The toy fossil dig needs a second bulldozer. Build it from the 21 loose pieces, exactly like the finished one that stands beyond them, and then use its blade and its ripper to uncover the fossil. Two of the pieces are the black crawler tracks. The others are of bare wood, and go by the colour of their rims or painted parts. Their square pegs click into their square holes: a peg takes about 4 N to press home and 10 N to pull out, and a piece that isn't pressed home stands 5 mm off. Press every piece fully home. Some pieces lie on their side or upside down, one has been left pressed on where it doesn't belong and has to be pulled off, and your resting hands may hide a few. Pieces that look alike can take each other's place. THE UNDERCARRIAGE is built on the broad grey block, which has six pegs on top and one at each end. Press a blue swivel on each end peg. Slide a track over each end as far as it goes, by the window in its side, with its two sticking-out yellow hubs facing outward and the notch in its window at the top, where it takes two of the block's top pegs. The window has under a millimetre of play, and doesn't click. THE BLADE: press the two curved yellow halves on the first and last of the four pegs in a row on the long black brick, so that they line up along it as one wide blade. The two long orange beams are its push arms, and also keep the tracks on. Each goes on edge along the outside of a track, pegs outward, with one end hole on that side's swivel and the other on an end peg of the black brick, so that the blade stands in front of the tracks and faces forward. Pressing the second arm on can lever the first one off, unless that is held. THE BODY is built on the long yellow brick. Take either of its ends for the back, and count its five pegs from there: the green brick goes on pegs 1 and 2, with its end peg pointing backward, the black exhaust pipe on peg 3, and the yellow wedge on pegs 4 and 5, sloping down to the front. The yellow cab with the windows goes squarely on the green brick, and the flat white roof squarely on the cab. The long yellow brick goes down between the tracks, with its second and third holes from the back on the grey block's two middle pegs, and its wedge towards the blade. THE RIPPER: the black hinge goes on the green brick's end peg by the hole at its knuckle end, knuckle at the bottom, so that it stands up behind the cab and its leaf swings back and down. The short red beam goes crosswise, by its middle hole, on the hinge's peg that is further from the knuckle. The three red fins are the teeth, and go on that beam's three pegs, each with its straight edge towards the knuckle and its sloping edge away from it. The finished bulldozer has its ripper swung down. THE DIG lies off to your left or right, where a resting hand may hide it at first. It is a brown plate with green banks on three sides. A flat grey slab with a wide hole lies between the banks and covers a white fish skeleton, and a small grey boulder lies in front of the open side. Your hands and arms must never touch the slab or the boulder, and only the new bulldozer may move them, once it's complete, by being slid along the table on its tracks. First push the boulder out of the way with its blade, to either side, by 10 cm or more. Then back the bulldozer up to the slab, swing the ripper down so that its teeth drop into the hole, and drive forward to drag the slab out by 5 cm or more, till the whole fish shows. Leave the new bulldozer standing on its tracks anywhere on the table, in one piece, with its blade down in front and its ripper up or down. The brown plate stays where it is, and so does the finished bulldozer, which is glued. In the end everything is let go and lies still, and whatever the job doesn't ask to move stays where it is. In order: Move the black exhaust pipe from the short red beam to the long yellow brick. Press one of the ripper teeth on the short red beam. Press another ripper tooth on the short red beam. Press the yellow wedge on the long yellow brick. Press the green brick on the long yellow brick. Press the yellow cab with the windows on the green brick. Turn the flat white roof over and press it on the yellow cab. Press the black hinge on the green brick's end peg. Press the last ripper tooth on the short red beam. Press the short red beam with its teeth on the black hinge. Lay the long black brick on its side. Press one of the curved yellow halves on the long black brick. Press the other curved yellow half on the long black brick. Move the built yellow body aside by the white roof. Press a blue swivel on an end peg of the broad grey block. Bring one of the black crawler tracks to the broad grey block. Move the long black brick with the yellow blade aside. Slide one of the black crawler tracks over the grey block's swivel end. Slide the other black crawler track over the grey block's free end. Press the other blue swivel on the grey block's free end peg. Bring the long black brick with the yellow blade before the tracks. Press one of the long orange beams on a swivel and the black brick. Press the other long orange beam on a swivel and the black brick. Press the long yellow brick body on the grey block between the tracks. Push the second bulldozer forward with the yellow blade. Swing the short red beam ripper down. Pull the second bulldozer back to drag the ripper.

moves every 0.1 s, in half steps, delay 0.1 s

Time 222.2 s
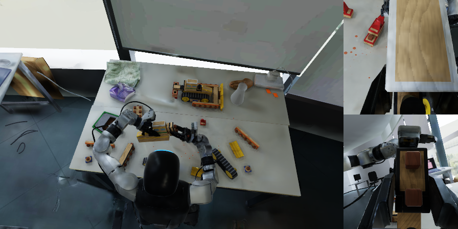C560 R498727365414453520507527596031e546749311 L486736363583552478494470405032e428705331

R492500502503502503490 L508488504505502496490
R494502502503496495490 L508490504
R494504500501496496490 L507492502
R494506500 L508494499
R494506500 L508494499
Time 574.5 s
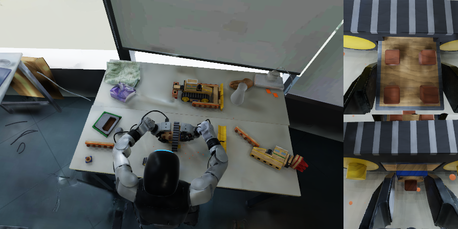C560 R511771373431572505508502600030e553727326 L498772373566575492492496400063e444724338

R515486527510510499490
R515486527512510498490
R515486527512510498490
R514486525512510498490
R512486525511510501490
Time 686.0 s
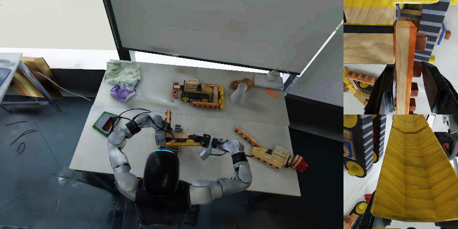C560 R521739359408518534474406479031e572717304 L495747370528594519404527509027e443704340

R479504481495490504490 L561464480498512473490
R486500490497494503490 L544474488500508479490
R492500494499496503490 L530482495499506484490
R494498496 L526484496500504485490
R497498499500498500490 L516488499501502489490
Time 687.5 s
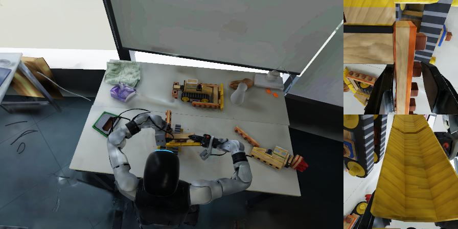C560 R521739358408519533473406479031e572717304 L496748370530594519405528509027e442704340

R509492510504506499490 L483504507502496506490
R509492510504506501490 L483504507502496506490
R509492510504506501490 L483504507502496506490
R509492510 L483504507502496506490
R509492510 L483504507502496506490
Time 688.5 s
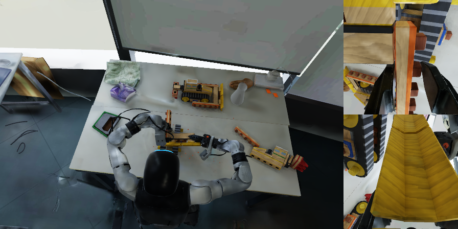C560 R521739359408518534474406479031e573717304 L495747370529594520404528509027e443703340

R509492510 L485504505500496506490
R509492510 L485504505500496506490
R509492510 L485504505500496506490
R509492508 L485504505500496506490
R509492508 L485504505500496506490
R509492508 L485504505500496506490
R509492508 L485506505499496504490
R509492508 L485506505499496504490
R509492508 L485506505499496504490
R507494508 L485506505500496506490
R507494508 L485506505500496506490
R507494508 L485506505500496506490
R507494508 L485506505500496506490
R507494508 L485506505500496506490
R507494508 L485506505500496506490
R506494506 L485506505500496506490
R506494506 L484506503500496506490
R506494506 L484506503500496506490
R506494506 L484506503500498506490
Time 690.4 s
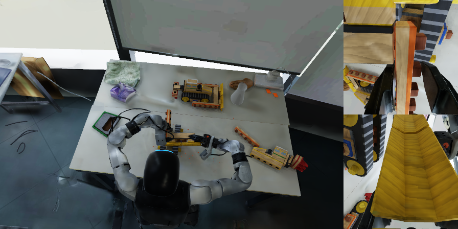C560 R521739359408518534473406479031e573717304 L496747370530593520404528509027e443703340

R506494506 L484506503500498506490
R506494506 L484506503500498506490
R503496503500502500490 L492502502501498502490
R500500500500500500490 L501498502500500500490
R498500501501500502521
R498500501501500502521
R501502502500500500517
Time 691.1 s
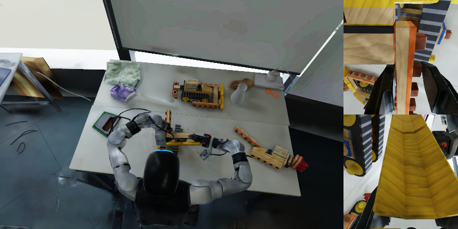C560 R521738359408516535475406478041e573717303 L495748371528594520404526509027e443703340

R502510499 L508496498
R500512500 L510494497500502494490
R499514498 L508496498
R499514498496500495500 L508496498
R499514498496500495500 L508494498
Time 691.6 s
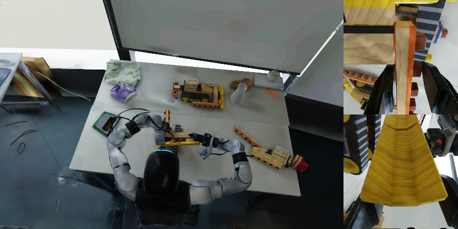C560 R521737359408515535476406477051e573717303 L494748371527594521404526508027e442704339

R499514498496500495500 L508494498
R520510489496500495500 L508494498
R541506483496500495500 L508494498
R558502477 L508496498
R560502477 L506496498
R541508483 L484482482494504506490
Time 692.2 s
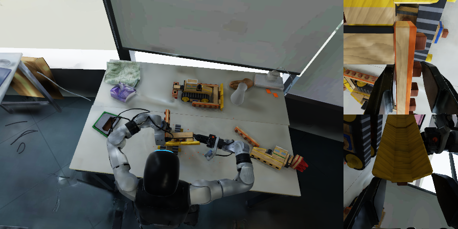C560 R528735357408515535476406477051e573714302 L494748371528594521404526508027e442703339

R520514491496500495500 L462466466487506517490
R505516496 L462464462484508516490
R504516499496500495500 L463490455485508511490
R503514497 L453514452487508511490
R503514497 L447522448489506510490
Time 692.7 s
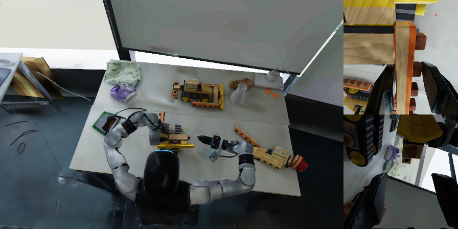C560 R531735355407515535476406477051e574713301 L485744366517598514402516508027e439700337

R501514497 L454534448489508510490
R502514499 L458544448489508510490e468498479
R504514499 L461548452490508509490e473500481
R504514499 L463558457491506511490
R501514497 L473564461491506511490
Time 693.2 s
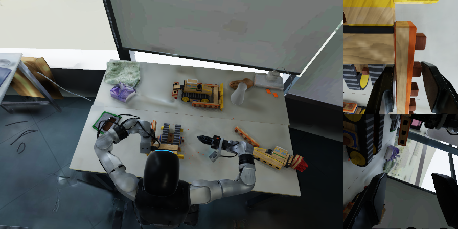C560 R531735355407515535476406477051e574713301 L473753356509599506401508510027e431701333

R501514497 L478562465493506511490
R501514497 L486542477496504506490
R502514499 L495536485497502503490
R502514499 L503536491495502504490
R502514499 L505538490495504504490
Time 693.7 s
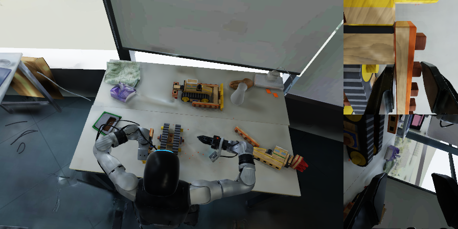C560 R531735355407515535476406477051e574713301 L469764351502600501401502512027e429705332

R502514499 L508532491497504503490
R501514497 L503524495497500503490
R501512497 L504520494
R501512497 L504520494
R502510499 L504520492498502501490
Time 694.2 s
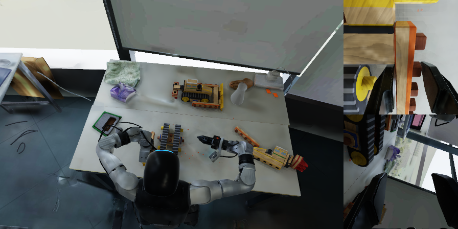C560 R531735355408516535475406477051e574713301 L469769350499600499401499513027e430708334

R502510499 L506518492497502503490
R502510499 L504516494
R501510497 L504510494
R501510497 L503506497
R501510497 L505504496
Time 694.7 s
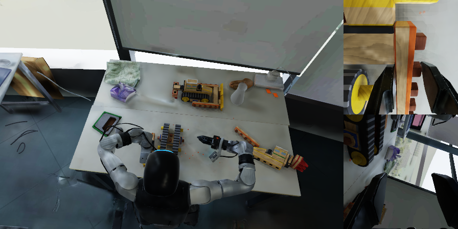C560 R531735355408516535475406477051e574713301 L469772349497600499401498513027e431709334

R502510499 L504502494
R502510499 L503502495
R502510499 L504502494
R501510497 L503502495
R501510497 L503502495
R501508497 L504502494
R502508499 L503502495
R502508499 L503502497
R502508499 L503502495
R501508497 L504502494
R502508499 L504502494
R500506500 L503502495
R500506500 L503502495
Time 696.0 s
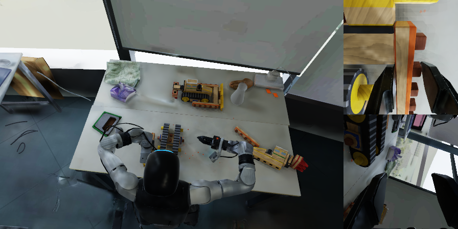C560 R532736355408517535474406478051e574713301 L469772350497600499401498512027e432710334

R499504498 L504502494
R499504498 L503502495
L504502494
L503502495
L503502497
L504502494
L504502494
L504502494
L503502495
R501502502485506500500 L503502495
R499504503471512501500 L504502494
R497504503459518503500 L503502495
R497504505457518503500 L503502495
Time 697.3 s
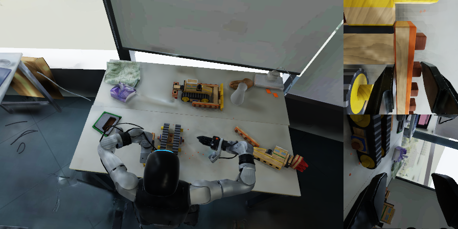C560 R532737355410522536472405489051e574712301 L469772350497600499401498512027e432710334

R496508508457518503500 L504502494
R497512509457518503500 L505502496
R495516510455520504500 L503502497
R495518512455520504500 L503502495
R494522514455520504500 L504502494
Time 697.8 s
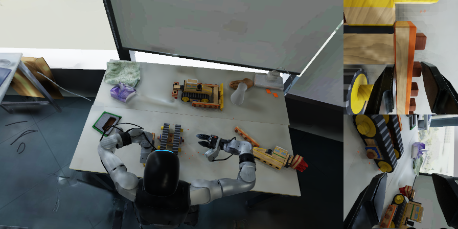C560 R531740357415535539473407524051e574710302 L469772350497600499401498512027e432710334

R492524513457518503500 L504502494
R490526516457520503500 L504502494
R486528515457520503500 L504502494
R486528515455520504500 L504502494
R485528518456518501500 L503502495
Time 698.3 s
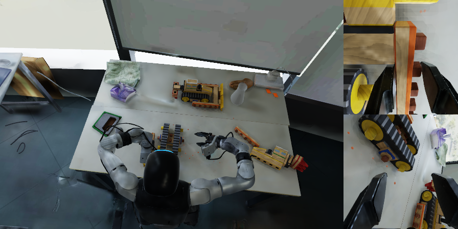C560 R529746360421548538479420556051e573710304 L469772350497600499401498512027e432710334

R485528518456518501500 L503502495
R485530518456518501500 L503502497
R486532515456520501500 L503502497
R486530515456520501500 L503502497
R486530515456518501500 L503502495
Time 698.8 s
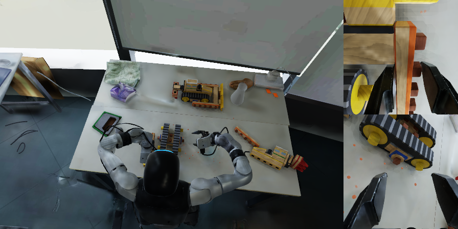C560 R527753363425559531489443582051e571711308 L469772350497600499401498512027e432710334

R483528514458518501500 L503502495
R483528514458518501500 L503502495
R488526514460520498500 L503500497
R489516512473514500500
R495512510477512499500 L503500497
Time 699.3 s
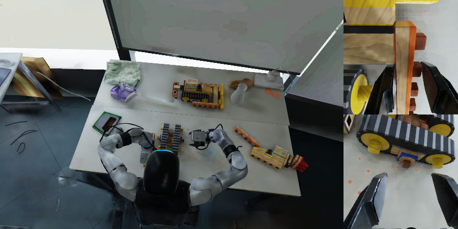C560 R523759365428566520500472596051e568713314 L469773349497600498401498512027e432710334

R492510509477510501500 L503500497
R489510510477510499500 L503500497
R492506509485508499500
R492504509483508499500
R490506509481510500500
